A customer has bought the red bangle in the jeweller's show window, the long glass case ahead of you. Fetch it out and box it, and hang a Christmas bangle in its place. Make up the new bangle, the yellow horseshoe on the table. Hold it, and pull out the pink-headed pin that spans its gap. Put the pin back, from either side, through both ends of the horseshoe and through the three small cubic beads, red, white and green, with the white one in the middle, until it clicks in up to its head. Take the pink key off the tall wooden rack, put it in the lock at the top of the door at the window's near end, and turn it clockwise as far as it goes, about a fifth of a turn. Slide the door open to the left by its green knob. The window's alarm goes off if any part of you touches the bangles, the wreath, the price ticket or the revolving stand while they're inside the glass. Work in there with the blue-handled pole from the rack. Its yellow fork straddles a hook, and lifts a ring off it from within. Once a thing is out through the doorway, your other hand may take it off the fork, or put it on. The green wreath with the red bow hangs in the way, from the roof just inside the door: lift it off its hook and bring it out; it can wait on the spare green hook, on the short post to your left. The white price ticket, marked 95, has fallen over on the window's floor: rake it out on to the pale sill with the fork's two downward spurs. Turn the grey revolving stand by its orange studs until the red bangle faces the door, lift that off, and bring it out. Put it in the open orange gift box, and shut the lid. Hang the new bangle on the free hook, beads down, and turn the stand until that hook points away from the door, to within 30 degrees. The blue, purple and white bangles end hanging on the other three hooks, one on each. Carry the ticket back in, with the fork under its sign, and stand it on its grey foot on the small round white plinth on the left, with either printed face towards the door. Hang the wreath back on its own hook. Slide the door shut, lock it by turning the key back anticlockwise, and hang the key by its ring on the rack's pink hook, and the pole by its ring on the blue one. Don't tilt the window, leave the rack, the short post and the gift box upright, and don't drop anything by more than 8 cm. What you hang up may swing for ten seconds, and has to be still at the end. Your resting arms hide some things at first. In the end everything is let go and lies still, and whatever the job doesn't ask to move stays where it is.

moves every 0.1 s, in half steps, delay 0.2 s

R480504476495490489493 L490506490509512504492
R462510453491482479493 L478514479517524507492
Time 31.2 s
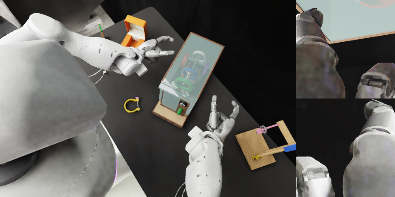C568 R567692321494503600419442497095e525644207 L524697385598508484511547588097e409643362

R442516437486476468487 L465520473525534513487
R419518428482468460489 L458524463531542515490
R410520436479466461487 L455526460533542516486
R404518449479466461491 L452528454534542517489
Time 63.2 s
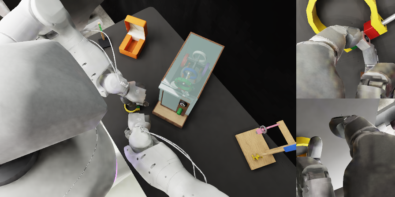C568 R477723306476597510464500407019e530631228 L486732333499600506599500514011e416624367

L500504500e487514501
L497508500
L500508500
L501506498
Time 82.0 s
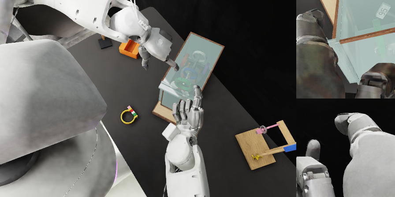C568 R538656317498437577490423437033e521642192 L508671350508599509599493493093e407596369

R575536460504520560500
R572540458505522558500
R571544459505522558500
R570546464507520559500
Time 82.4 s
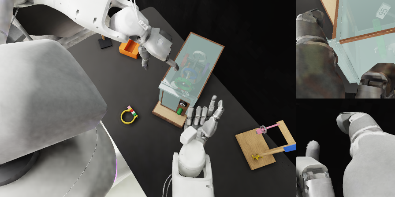C568 R556662310539443572515426434036e519642188 L508671350508599509599493493093e407596369

R570548464507522559500
R566548466507522559500
R562548468510520559500
R555546471514520556500
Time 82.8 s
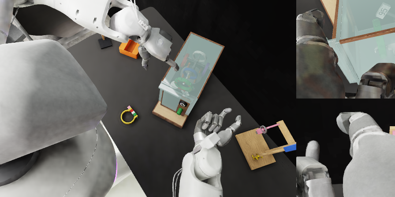C568 R571673301572466560534442426036e518642186 L508671350508599509599493493093e407596369

R551546473515522558500
R545544475517524556500
R542544476519524556500
R542544479519522553500
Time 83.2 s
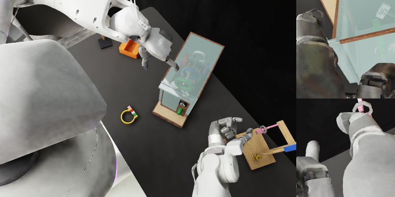C568 R584683295590498544541468415036e518644187 L508671350508599509599493493093e407596369

R541542480517524549500
R530532485513518536500
R520520492510512524500
R511510495504506512500e490520510
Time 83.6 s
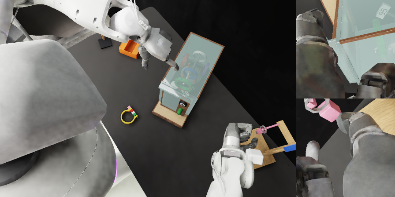C568 R592692290592526531534493406036e518647190 L508671350508599509599493493093e407596369

Re489516505
R497504500
hold
hold
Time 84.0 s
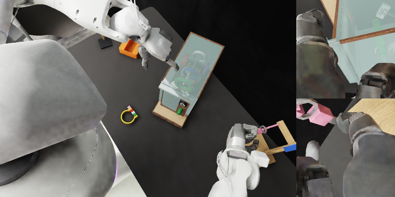C568 R595694289590534527529500404036e516650193 L508671350508599509599493493093e407596369

hold
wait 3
R514508508
R526514516
R530512519503498500500
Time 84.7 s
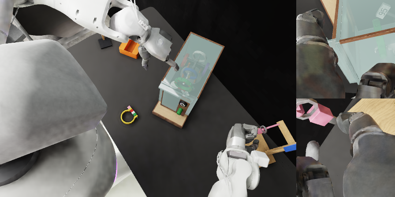C568 R595695289590535527529500404036e517650194 L508671350508599509599493493093e407596369

R537514517e499520546
R528510513500500500495e497520539
R515508510500500500495
R509502504500498500466
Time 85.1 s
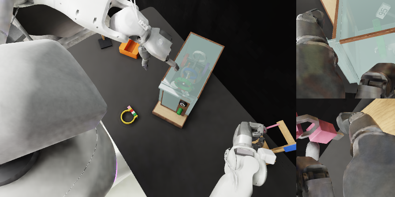C568 R602698292590534528530500405036e517653201 L508671350508599509599493493093e407596369

R503498502500498500468
R499500502500500500487
R499500502500500500487
R500500500500500500487
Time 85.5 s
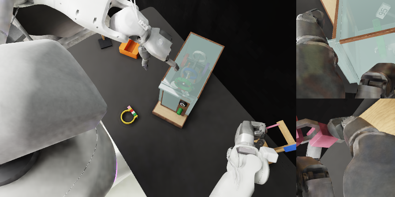C568 R604698293590534529530500405017e518653204 L508671350508599509599493493093e407596369

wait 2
R500492500
R500486500
R486488495
R470490491e481514474
R461496489495496497490e476516471
R454502492493492493490
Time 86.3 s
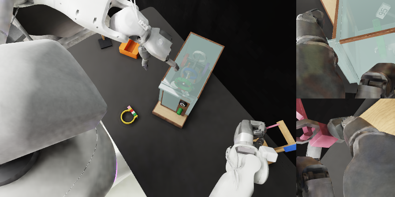C568 R602696293589534529531500405017e517653201 L508671350508599509599493493093e407596369

R454504499486480485490
R455506508477470477490
R457504511477468474490
R457504511476468475490
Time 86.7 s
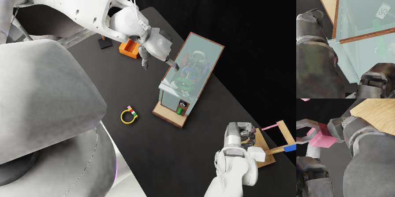C568 R592696292589529536541489409017e514654195 L508671350508599509599493493093e407596369

R460502511476466475490
R460502511476466475490
R462502512476466475490
R464500513476464475490
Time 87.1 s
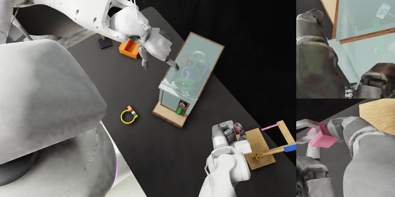C568 R582697295582521554558463427017e515651192 L508671350508599509599493493093e407596369

R467500511475464477490
R469500510475466477490
R472498512476466478490
R473500510476464478490
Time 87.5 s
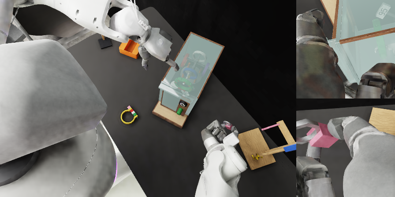C568 R574697298568519571565440454017e518647191 L508671350508599509599493493093e407596369

R473500510476462478490
R476502510478462479490e526464511
R476502510478464479490e527460514
R479500509479464478490
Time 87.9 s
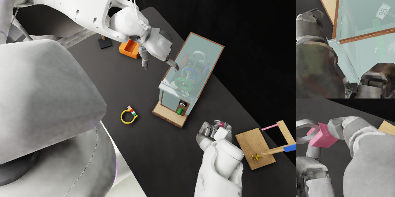C568 R568698300551523583563425481017e521643192 L508671350508599509599493493093e407596369

R473506510481460479490
R470508508481460479490
R468508507482462477490
R465510507485460477490
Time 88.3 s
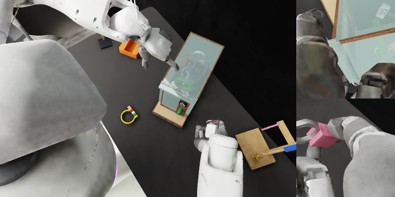C568 R563700302530531590551415512017e526636195 L508671350508599509599493493093e407596369

R462510505486458478490e517462517
R460510504486460478490e519460518
R462508502487460476490
R458506500489458477490
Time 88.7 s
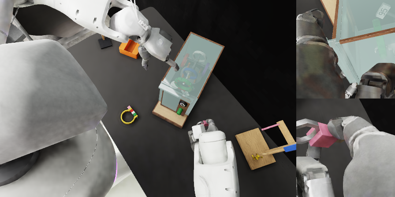C568 R553703303505541591525411538017e529629199 L508671350508599509599493493093e407596369

R458504497492458477490
R457502494492458477490
R460500491492458477490e511456515
R460496491492458477490e512450518
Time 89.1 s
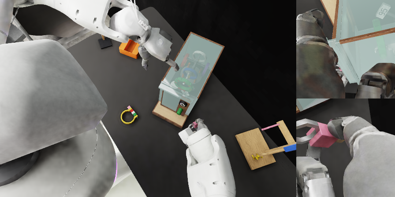C568 R544704302484549586494413549017e531623201 L508671350508599509599493493093e407596369

R463488491493458475490
R460490487495458477490
R464490484496460475490
R464488484497462476490e503456510
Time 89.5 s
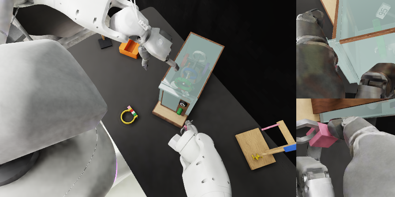C568 R536704300469557576466419548017e533616203 L508671350508599509599493493093e407596369

R474490489497474483490e504458515
R485490494499482487490
R492494497500490493490
hold
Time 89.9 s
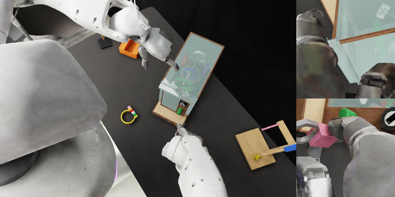C568 R528702297460566564441428537017e533608205 L508671350508599509599493493093e407596369

hold
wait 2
R496492512499500502490
R494484523498502503490
R490474535496504502490
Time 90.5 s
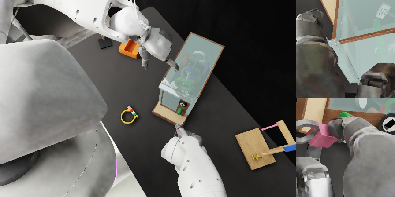C568 R528701297459567563438429535017e533607205 L508671350508599509599493493093e407596369

R487468542e502462553
R490470542497502500490e499456556
R495470541497502500490
R501484530
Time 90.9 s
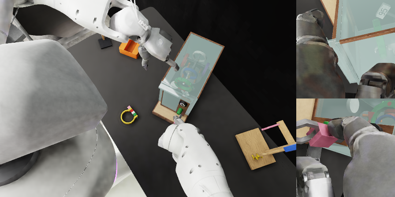C568 R525696304460567562441429538017e534603213 L508671350508599509599493493093e407596369

R505496521
R504500512e495474531
R503500510e494468533
R504496508
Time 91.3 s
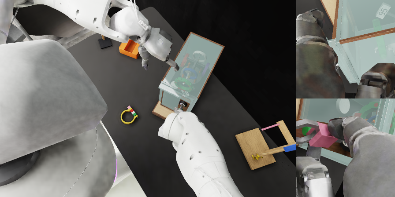C568 R526693310460568561441429540017e534599219 L508671350508599509599493493093e407596369

hold
hold
hold
R500500503
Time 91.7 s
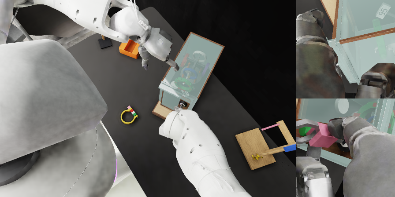C568 R526693311460568561441430540017e533596222 L508671350508599509599493493093e407596369

R504500505
R504500505
R503500507e495482521
R501500506e493478524
R503498507
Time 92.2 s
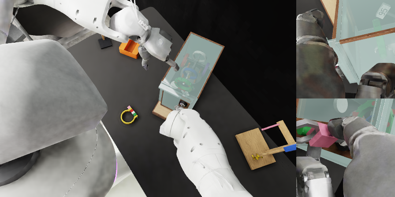C568 R527693312460568562441429540017e533596223 L508671350508599509599493493093e407596369

R504500508
R504500508
R504500505
R504500505e493486517
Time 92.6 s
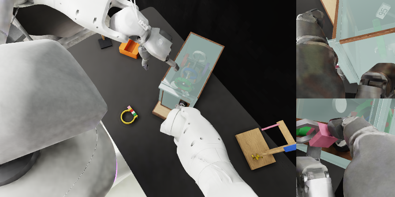C568 R527693313460568561441429539016e532593227 L508671350508599509599493493093e407596369

R504500505e493484520
R503498507
R504500508
R504500508
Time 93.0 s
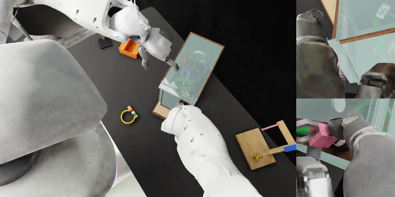C568 R528693314460568561441429539016e531591229 L508671350508599509599493493093e407596369

R504500505
hold
Re496492509
Re496492509
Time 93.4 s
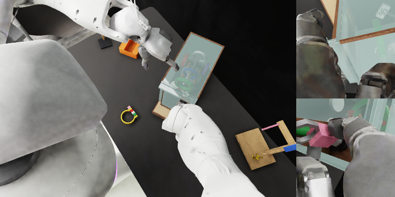C568 R529693315460568561441429539016e531591230 L508671350508599509599493493093e407596369

hold
hold
hold
R500500500506500512490
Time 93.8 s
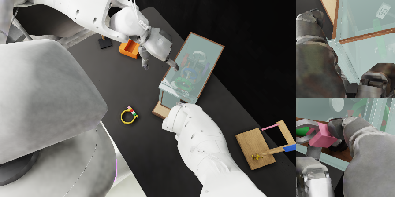C568 R529693315460568561441429539016e531591230 L508671350508599509599493493093e407596369

R500500500514500525490
R501500498519502536490
R501500498523502543490
R501500498526500546490
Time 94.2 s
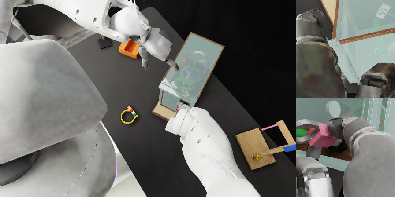C568 R529693315451558566451420534016e532594227 L508671350508599509599493493093e407596369

R501500498526500546490
R500502500525502545490
R500502500525502545490
R500502500526500546490
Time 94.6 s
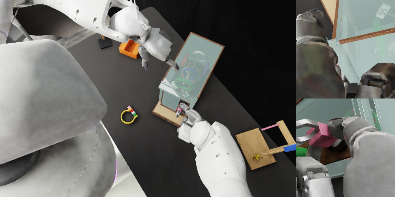C568 R529692315438529573478404519016e534603220 L508671350508599509599493493093e407596369

R500502500526500546490
R498502499523500543490
R500502500523500541490
R499502502520500534490
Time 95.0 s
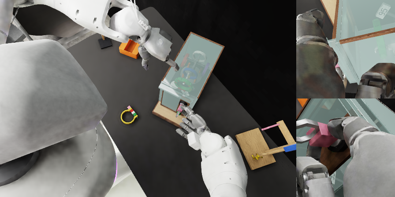C568 R529692315435491575513401499016e534616219 L508671350508599509599493493093e407596369

R497502500518502530490
R499500502513502524490
R499500502508500516490e493518520
R499500502500500503490e500496514
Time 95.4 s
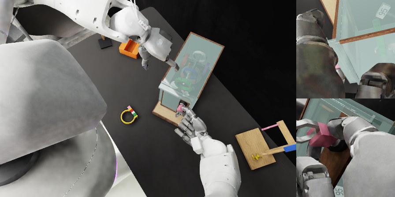C568 R529692315442461571540410484016e532628223 L508671350508599509599493493093e407596369

R499500502496500492490
R502498501495500489490
R502498501494500491490
hold
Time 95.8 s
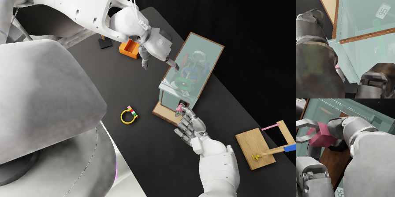C568 R529693315442461571541410484016e532628224 L508671350508599509599493493093e407596369

hold
hold
hold
R499500502502500501517
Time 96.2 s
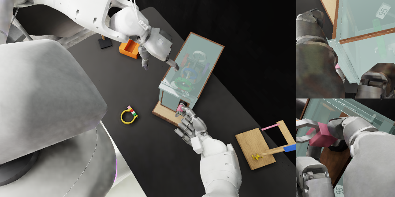C568 R529693315441464572538409486016e532626224 L508671350508599509599493493093e407596369

R499500502500500500517
R500500500500500500512
hold
hold
hold
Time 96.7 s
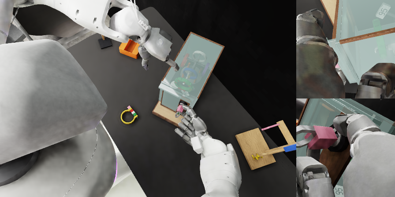C568 R529692315441463572538409485028e532626224 L508671350508599509599493493093e407596369

hold
R507504490
R517510480
R526518470498504499500
R533522464495506497500
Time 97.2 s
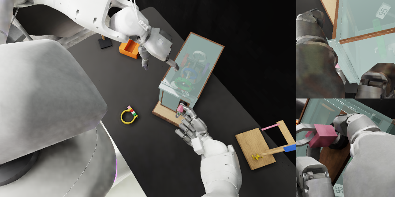C568 R530693314441463572538409485028e532627223 L508671350508599509599493493093e407596369

R531532478479522495486
R523542492466538493486
R514546512463536486479
R504552530464532482485
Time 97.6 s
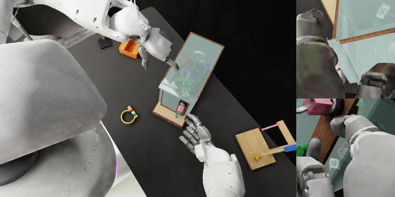C568 R535698309447471580536407489022e532626220 L508671350508599509599493493093e407596369

R500540532475524487500
R500526524484516491500
R501512513493508495500
R499502504
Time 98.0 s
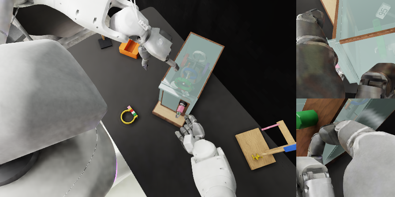C568 R537709314468499595524403507000e533621220 L508671350508599509599493493093e407596369

hold
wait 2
R495498504
R487500508
R475500514
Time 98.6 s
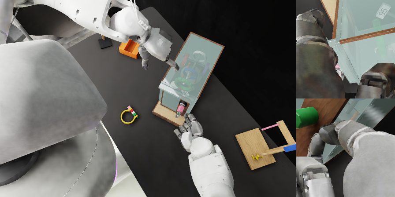C568 R537710315470501595523403508000e533621221 L508671350508599509599493493093e407596369

R467500518
R458500524
R450500528
R448500529
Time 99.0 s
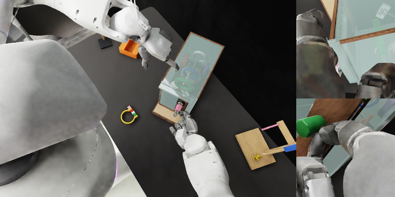C568 R532710318470500596523403508000e533622223 L508671350508599509599493493093e407596369

R448500529
R448500529
R448500529
R459500523
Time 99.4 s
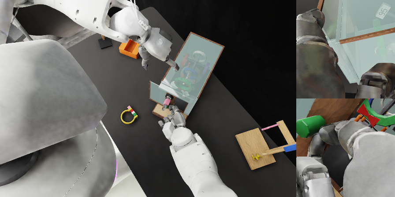C568 R521710324471500596523403508000e533623227 L508671350508599509599493493093e407596369

R471500516
R481500509
R488500506e500510497
R508502486e504504481
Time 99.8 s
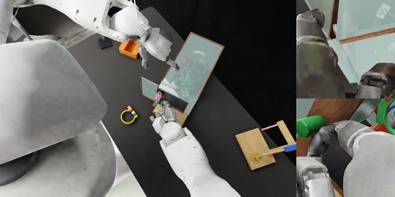C568 R512710329470500596523403508000e532624231 L508671350508599509599493493093e407596369

R523502465
R543498450507506505514
R556494439513512509506
R564494438526524519500
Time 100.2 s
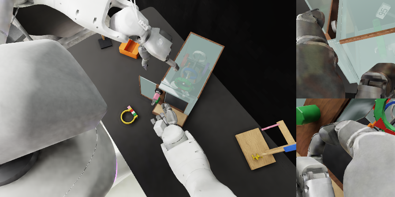C568 R515710325471499596524403506001e532625226 L508671350508599509599493493093e407596369

R567492440539534528500
R562496444538538532509
R554496452537538534509
R543496460535536537508
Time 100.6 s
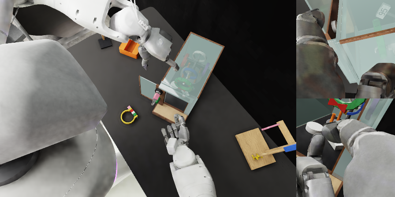C568 R527708313489477597536408483003e532629215 L508671350508599509599493493093e407596369

R537498465532534538505e476546471
R534496470531534539506e474544474
R528498471530536541500
R529498474527536541506
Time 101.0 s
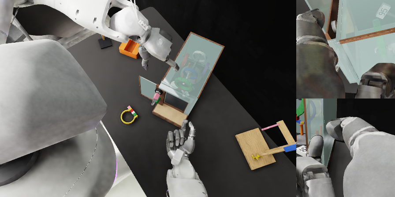C568 R539706304530452583550434444013e527640207 L508671350508599509599493493093e407596369

R529498476526534543500
R531496478526534543506
R532496476523534543500
R541494470522534545506e478516465
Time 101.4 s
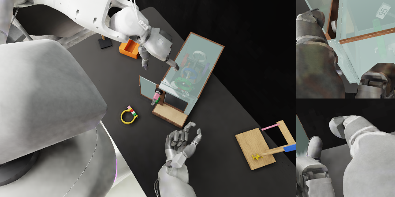C568 R545705299562452562548461421019e523646204 L508671350508599509599493493093e407596369

R548492468521534547505e481510462
R562488458517534549508
R574480455516530550506
R585468450509524546508
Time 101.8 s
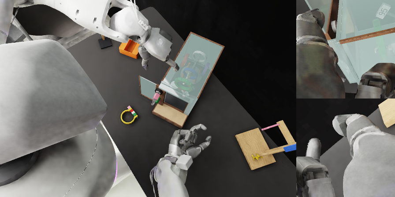C568 R556703292592474530530494405028e519648196 L508671350508599509599493493093e407596369

R590460446504516540506
R592448447501508530500e493456441
R586438451497502522500e488458445
R577432457493494517500
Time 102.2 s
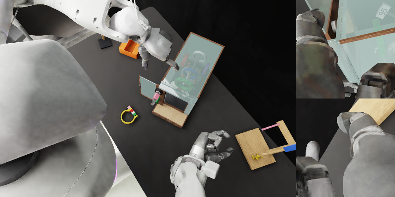C568 R572698282599503515514507401036e520640187 L508671350508599509599493493093e407596369

R574420465492488511500
R566412469491486506500
R556418473490484503500
R539438483493486503500
